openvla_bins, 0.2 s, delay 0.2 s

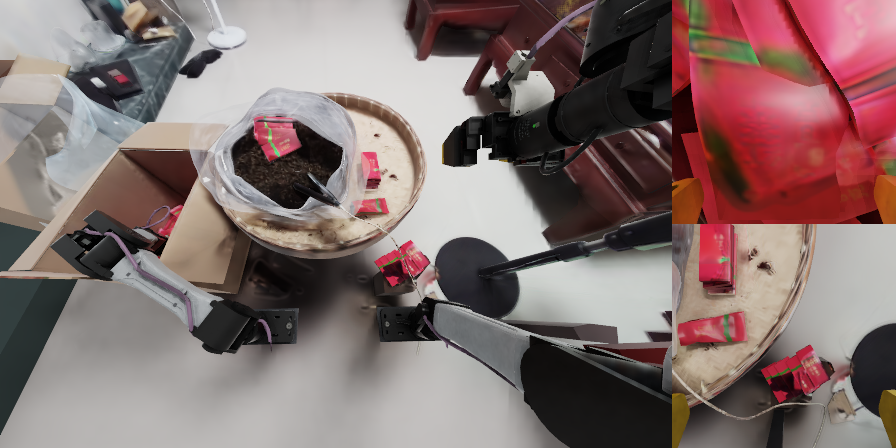R 252 -121 344, -4 -5 100, 100 -3 4, 94. L -619 138 823, -16 32 93, 50 -79 36, 84. Camera 990, 1 -41 -91

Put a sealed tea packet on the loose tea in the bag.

128 128 128 128 128 128 255 128 130 133 128 128 128 229
